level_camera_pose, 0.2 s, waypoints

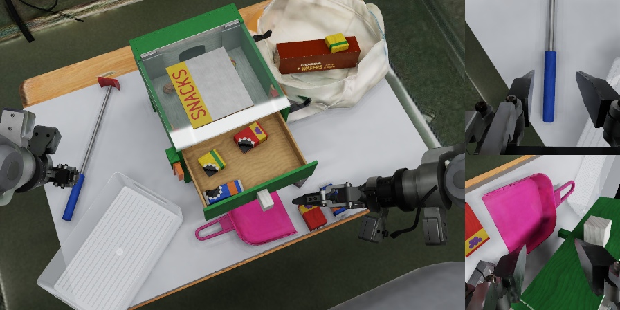R 133 863 267, -79 61 9, -62 -76 -20, 49. L -323 895 331, 5 95 31, 99 0 -17, 41. Camera 979, 0 92 39, 100 0 0
R533716317421561509438424480049 L419724333505595531599500483041

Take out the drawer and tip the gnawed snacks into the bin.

R532715316414550510449415485050 L419724333505595531599500483042
